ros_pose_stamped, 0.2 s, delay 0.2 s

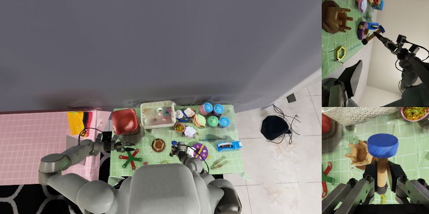R 286 -82 144, 47 28 -84, 0 -95 -32, 18. L 284 178 214, -6 -98 -16, 23 -17 96, 74. Camera 69 -4 1486, 36 0 -93, -4 -100 -1
right_pose: {position: {x: 0.2859, y: -0.0816, z: 0.1441}, orientation: {x: -0.957, y: 0.040, z: -0.238, w: 0.159}}
right_gripper: {position: 0.0176}
left_pose: {position: {x: 0.2843, y: 0.1777, z: 0.2143}, orientation: {x: 0.760, y: 0.070, z: -0.098, w: 0.639}}
left_gripper: {position: 0.0738}

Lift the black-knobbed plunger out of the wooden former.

right_pose: {position: {x: 0.2857, y: -0.0999, z: 0.1270}, orientation: {x: -0.972, y: 0.141, z: -0.137, w: 0.131}}
right_gripper: {position: 0.0000}
left_pose: {position: {x: 0.2843, y: 0.1784, z: 0.2135}, orientation: {x: 0.761, y: 0.069, z: -0.099, w: 0.638}}
left_gripper: {position: 0.0737}
